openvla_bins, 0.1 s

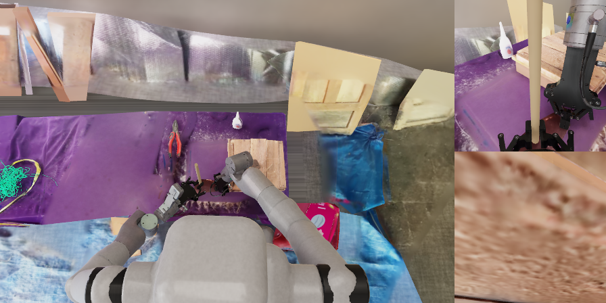R -40 152 1349, -32 45 83, 45 84 -29, 0. L -112 128 1309, 67 -55 51, 72 65 -25, 10. Camera 1337, -1 -32 -95

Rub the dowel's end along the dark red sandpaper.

128 128 128 128 128 128 0 128 128 128 128 128 128 0
